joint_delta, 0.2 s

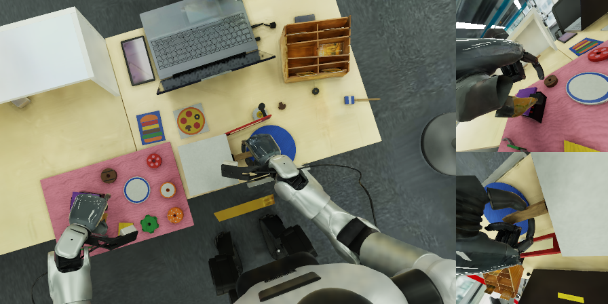R joints -22 11 24 -70 65 17 25, 388 -29 53, 1 36 -93, 100 0 1, 18, tips 28 112 124, 18 137 133, 2 107 74, -20 110 78, -39 109 74. L joints -26 51 -29 -76 -57 -8 -29, 381 430 98, 7 12 -99, -90 43 -1, 45, tips 55 -106 118, 61 -158 129, 28 -105 68, 7 -114 72, -12 -119 68. Camera 348 44 1263, 6 -2 -100, -34 -94 0

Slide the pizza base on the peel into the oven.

R515453497452476522493482t500499500i500500500 L485513490545489539472497
